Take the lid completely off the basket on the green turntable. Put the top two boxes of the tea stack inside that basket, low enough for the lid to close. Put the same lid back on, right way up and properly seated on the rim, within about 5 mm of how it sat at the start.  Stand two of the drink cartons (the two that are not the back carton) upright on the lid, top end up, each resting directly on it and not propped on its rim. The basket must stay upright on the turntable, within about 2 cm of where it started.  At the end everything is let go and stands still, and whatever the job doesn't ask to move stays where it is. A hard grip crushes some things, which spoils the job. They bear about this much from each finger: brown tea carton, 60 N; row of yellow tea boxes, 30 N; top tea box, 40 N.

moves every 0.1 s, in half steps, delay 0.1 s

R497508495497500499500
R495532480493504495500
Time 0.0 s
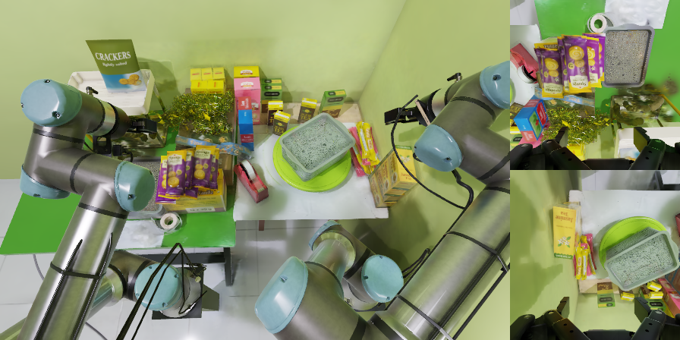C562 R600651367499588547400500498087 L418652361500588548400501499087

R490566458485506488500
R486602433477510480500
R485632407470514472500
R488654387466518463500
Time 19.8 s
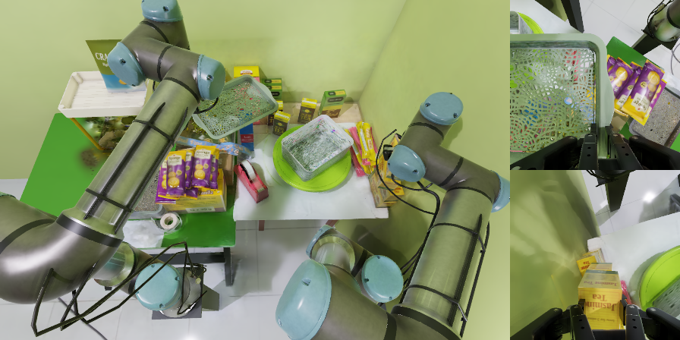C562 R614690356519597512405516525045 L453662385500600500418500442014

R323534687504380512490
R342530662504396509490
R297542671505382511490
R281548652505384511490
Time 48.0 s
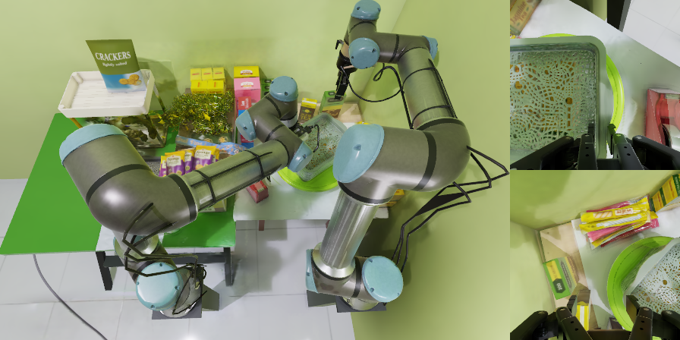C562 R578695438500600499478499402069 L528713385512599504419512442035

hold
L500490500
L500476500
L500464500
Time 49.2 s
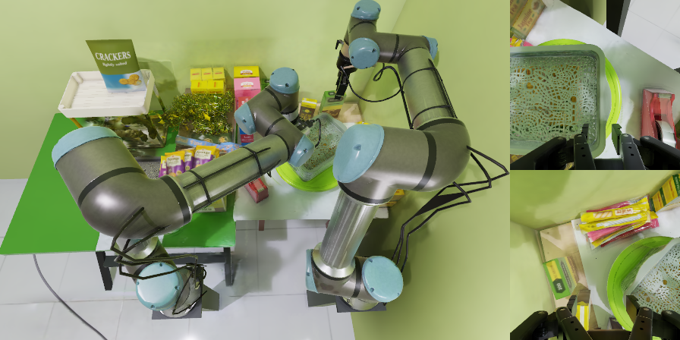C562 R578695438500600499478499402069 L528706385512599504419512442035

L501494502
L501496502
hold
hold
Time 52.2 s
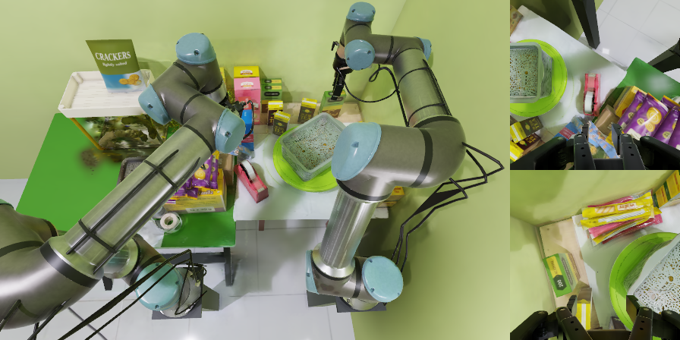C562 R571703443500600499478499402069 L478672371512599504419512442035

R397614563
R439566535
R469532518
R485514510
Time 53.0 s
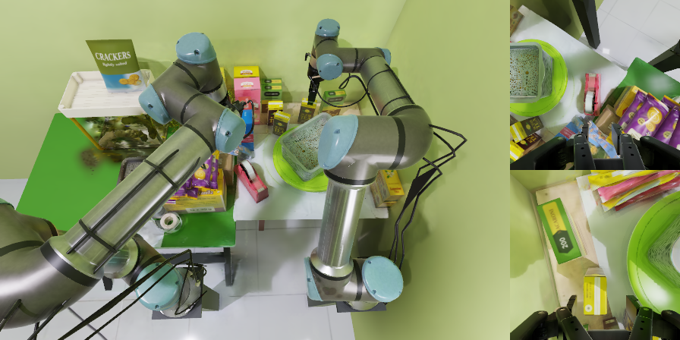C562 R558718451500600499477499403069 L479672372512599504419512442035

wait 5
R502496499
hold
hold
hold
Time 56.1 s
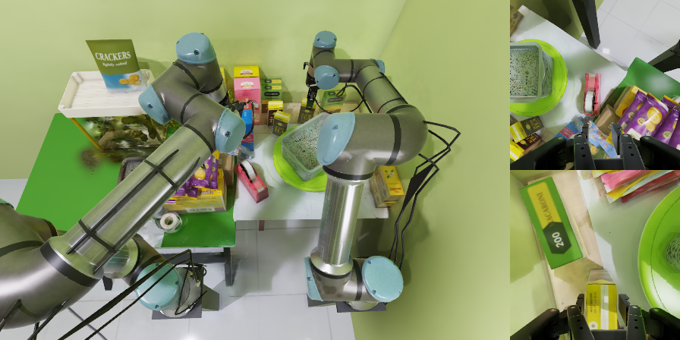C562 R558729453500600500476500403044 L479672371512599504419512442035

R500506500500500500480
R500494500500500500481
R500482500500500500481
R499470498
R499466498
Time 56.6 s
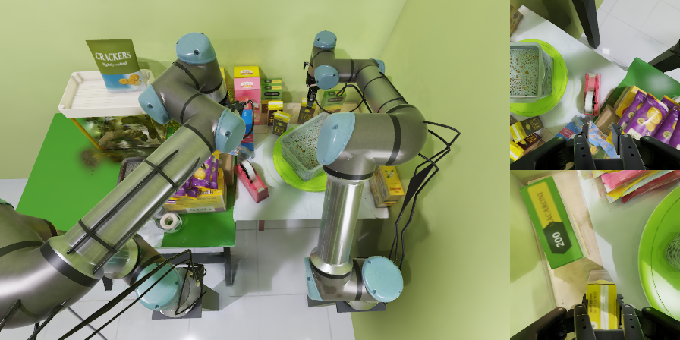C562 R558729453500600500476499403037 L479672371512599504419512442035

R500468500
R500474500
R500482500
R501488502
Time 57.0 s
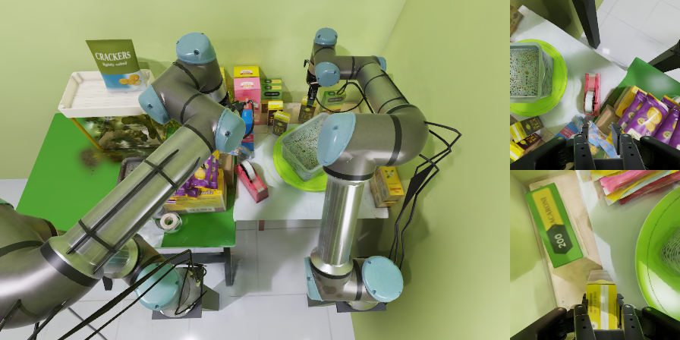C562 R558726453500600499476499403037 L479672371512599504419512442035

R501490502
R501490502
R501492502
R500494500
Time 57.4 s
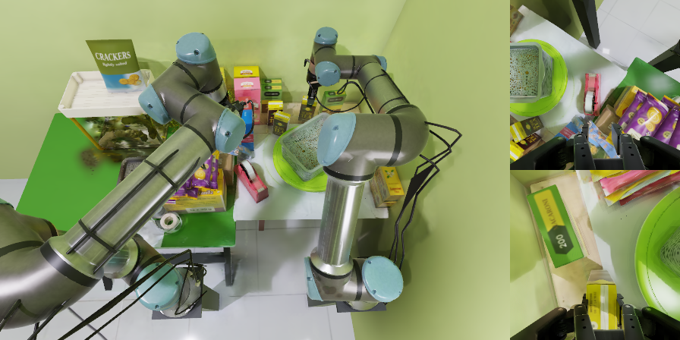C562 R559725453500600500476500403037 L479672371512599504419512442035

hold
hold
hold
hold
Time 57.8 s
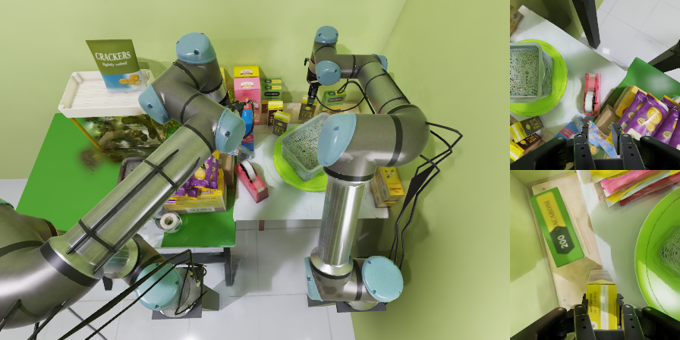C562 R559724453500600500476500403037 L479672371512599504419512442035

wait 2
R495472489
R480396461
R463302413
R466314419
R458260380
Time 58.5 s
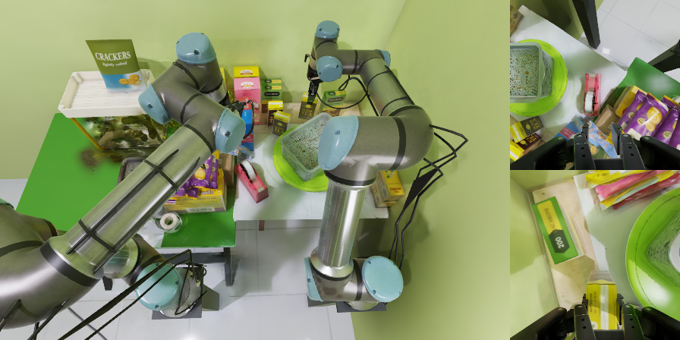C562 R556711447500600500476500403037 L479672371512599504419512442035

R468318404
R465300381
R470326387
R478370412
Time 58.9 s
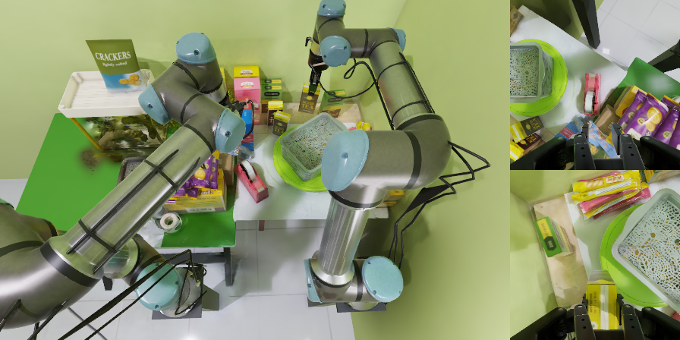C562 R552688435500600500476500403037 L479672371512599504419512442035

R486414440
R492452466
R494476483
R496488493
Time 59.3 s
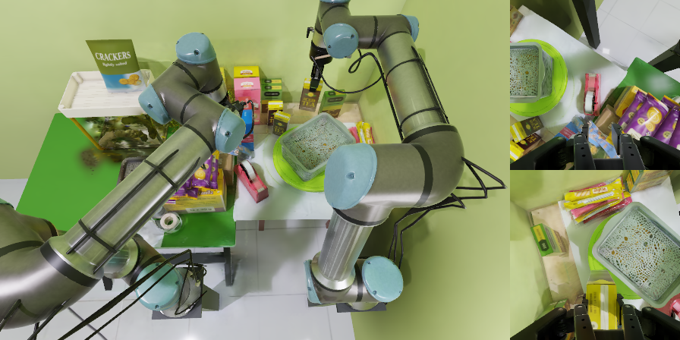C562 R551677427500600500476500403037 L479672371512599504419512442035

hold
R500506504
R501508506
R501510506
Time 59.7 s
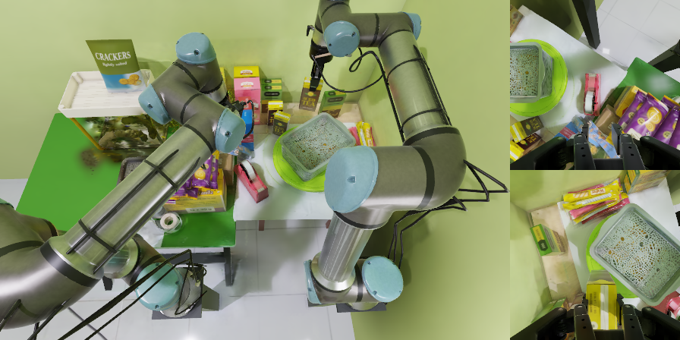C562 R550675426500600500476500403037 L479672371512599504419512442035

R501510506
R501510506
R501506502
R502504499
hold
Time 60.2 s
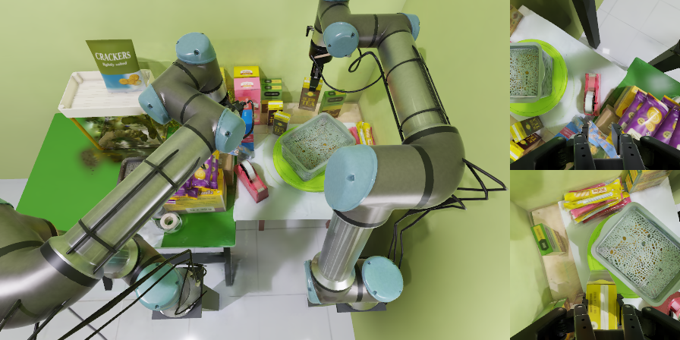C562 R550677427500600500476500403037 L479672371512599504419512442035

hold
hold
R513498487
R540500451
R573508405
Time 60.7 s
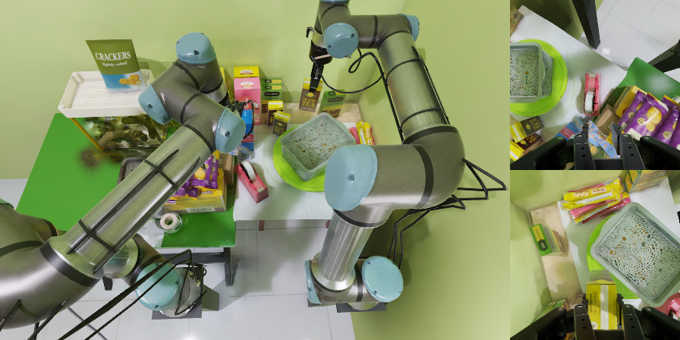C562 R551677426500600500476499403037 L479672371512599504419512442035

R599518363
R604528342
R589530357
R562524395
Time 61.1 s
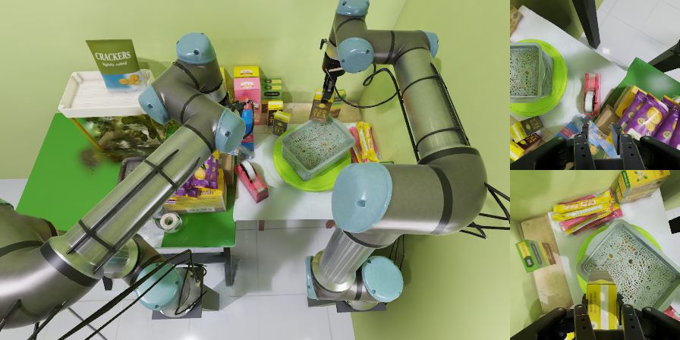C562 R563680411500600500476500403037 L479672371512599504419512442035

R536516433
R518508464
R507502483
R503500492
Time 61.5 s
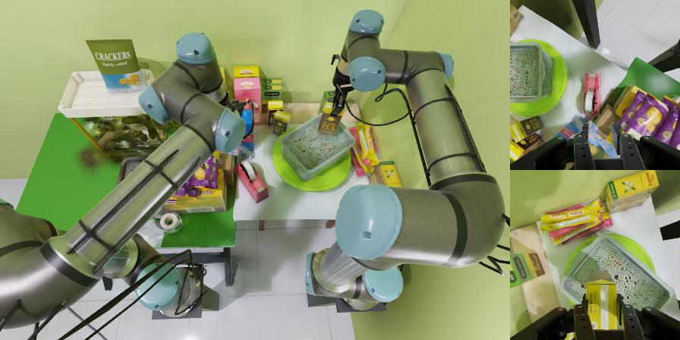C562 R567682403500600500476500403037 L479672371512599504419512442035

hold
hold
hold
hold
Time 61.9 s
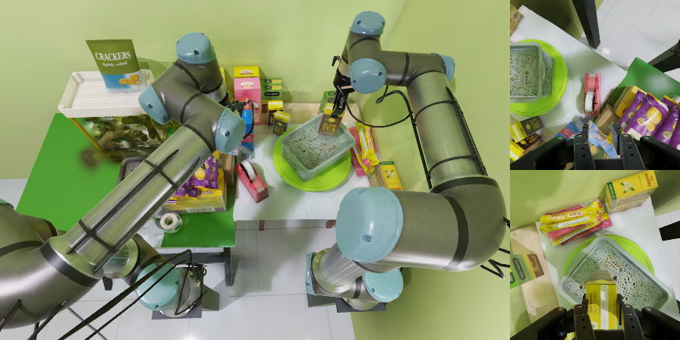C562 R567682402500600500476500403037 L479672371512599504419512442035

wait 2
R501512502
R501524502
R501536502
R500546500
R500548500
R500538500
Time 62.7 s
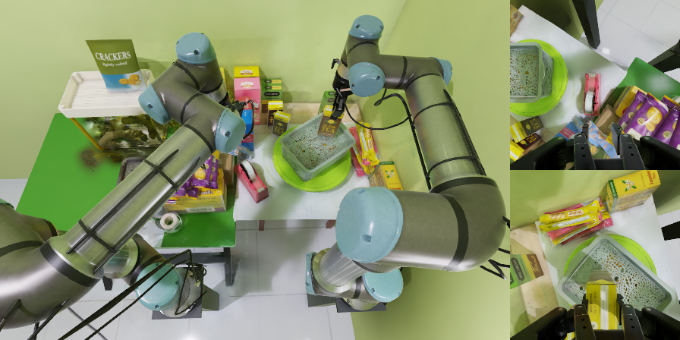C562 R567685402500600500476500403037 L479672371512599504419512442035

R500528500
R500518500500500500523
R500512500500500500523
R500508500500500500523
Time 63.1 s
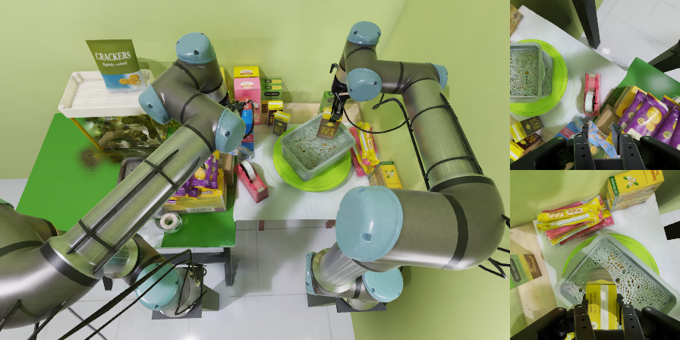C562 R567688402500600500476500403037 L479672371512599504419512442035

R500506500498500501523
R499494498497500499522
R499480498497500499508
R499466498
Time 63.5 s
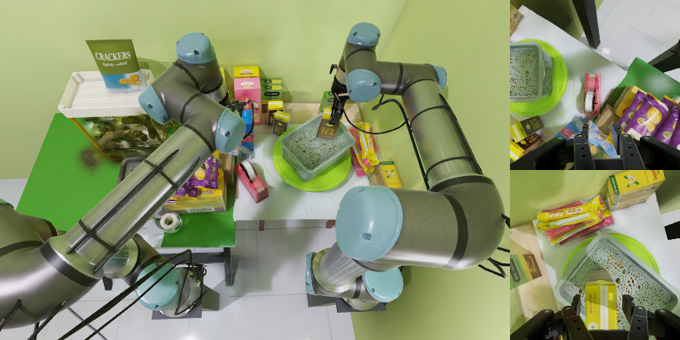C562 R567688402500600500476500403060 L479672371512599504419512442035

R500456500
R500452500
R500454500
R500454500
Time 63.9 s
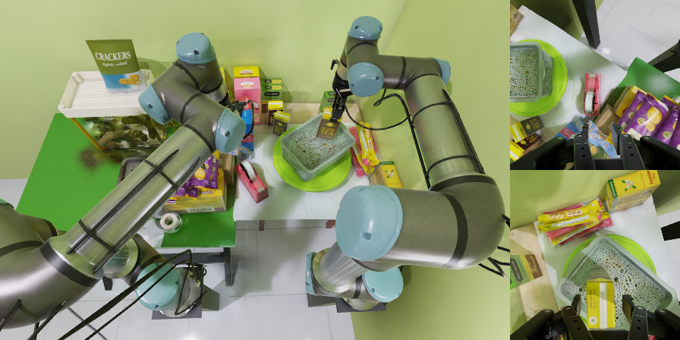C562 R567684402500600499476499403060 L479672371512599504419512442035

R499452498
R499448498
R499446498
R499446498
